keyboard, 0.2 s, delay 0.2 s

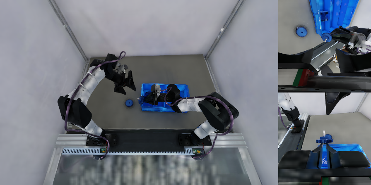R 7 719 340, -99 10 7, 8 2 100, 12. L -89 640 372, 62 79 0, 79 -61 -7, 84. Camera 855, -4 87 48, 100 4 0

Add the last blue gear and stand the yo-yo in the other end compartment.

R> x12 L> a5 f27 w3 k1 q2 j8
